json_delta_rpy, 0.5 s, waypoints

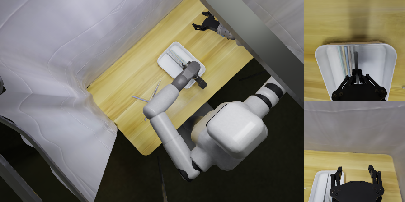R 471 -325 332, 81 8 -58, 12 -99 2, 72. L 311 -160 47, 0 -15 -99, -7 99 -15, 7. Camera 295 177 1457, 3 -3 -100, -68 -73 0

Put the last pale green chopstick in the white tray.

{"right": {"rotation": {"roll": 0.1, "pitch": 0.0, "yaw": 0.0}}, "left": {"position": {"x": 0.3, "y": -2.0, "z": -19.2}, "rotation": {"roll": -0.1, "pitch": 0.1, "yaw": 0.1}, "grip": 0.00}}
